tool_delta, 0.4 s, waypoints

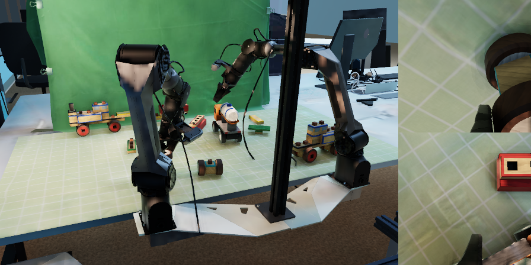R 78 325 1245, -53 84 15, 27 0 96, 72. L -109 428 916, -21 97 12, -51 -1 -86, 51. Camera 499, 0 36 93, 100 0 0

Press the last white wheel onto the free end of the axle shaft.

R465513437491495527499 L499498503501499500521
